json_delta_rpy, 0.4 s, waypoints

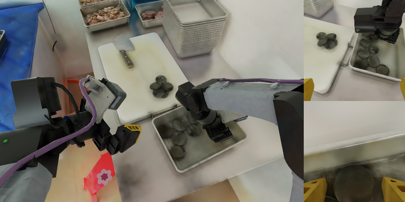R 333 -144 18, 17 -57 -80, -96 -27 -2, 58. L 254 158 218, 57 -67 -48, -75 -66 2, 93. Camera 27 81 593, 58 3 -81, 3 -100 -1

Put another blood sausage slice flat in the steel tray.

{"right": {"position": {"x": 15.5, "y": 16.5, "z": 56.5}, "rotation": {"roll": 3.8, "pitch": -5.3, "yaw": 4.9}, "grip": 0.66}, "left": {"position": {"x": -0.2, "y": 0.2, "z": -0.1}, "rotation": {"roll": -0.1, "pitch": 0.2, "yaw": 0.0}}}
